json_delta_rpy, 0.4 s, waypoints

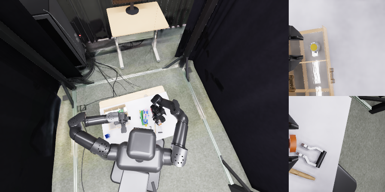R 278 -176 76, -50 -36 -79, -58 81 -1, 46. L 274 194 94, 7 2 -100, -23 97 1, 27. Camera 66 -6 1294, 38 2 -92, 8 -100 2

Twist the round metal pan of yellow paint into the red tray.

{"right": {"position": {"x": -6.4, "y": -2.8, "z": -6.4}, "rotation": {"roll": 0.2, "pitch": 0.2, "yaw": -0.2}, "grip": 0.43}, "left": {"position": {"x": -7.4, "y": -3.5, "z": -9.0}, "rotation": {"roll": 0.0, "pitch": 0.0, "yaw": 1.7}, "grip": 0.27}}
